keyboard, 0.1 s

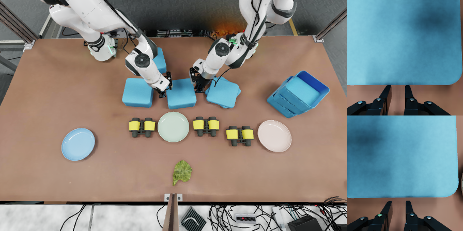R -76 872 460, 21 98 2, 15 -1 -99, 24. L 143 874 491, -21 98 -2, -14 -1 99, 24. Camera 936, -1 94 33, 100 1 0

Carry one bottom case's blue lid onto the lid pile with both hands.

L> x1
